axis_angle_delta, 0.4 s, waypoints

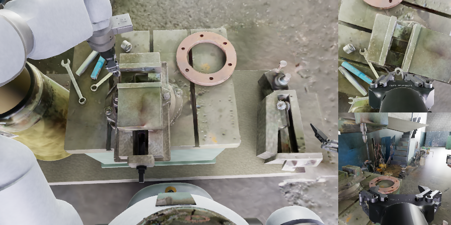R 304 -455 280, 88 40 -25, 41 -91 0, 102. L 509 179 208, -1 -1 -100, -96 -28 1, 19. Camera 91 11 966, 33 -1 -94, -4 -100 0

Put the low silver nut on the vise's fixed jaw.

left position: 8.1 -6.2 -0.8; rotation: 0.04 -0.14 -0.99 5.7; gripper: 0.0
